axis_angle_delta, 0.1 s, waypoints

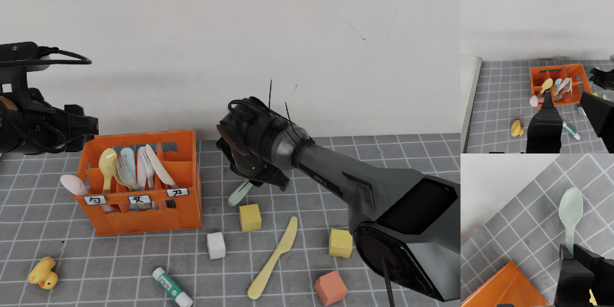R 474 3 40, 31 -6 -95, -61 -78 -15, 14. L 385 255 261, 63 -12 -76, -9 -99 9, 45. Camera 26 31 621, 66 2 -75, 0 -100 -3

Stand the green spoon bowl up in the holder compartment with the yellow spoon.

right position: 0.4 1.0 4.5; rotation: 0.26 -0.59 0.76 9.6; gripper: 0.0
left position: 1.6 -3.5 1.7; rotation: -0.52 0.57 -0.63 12.2; gripper: 4.5
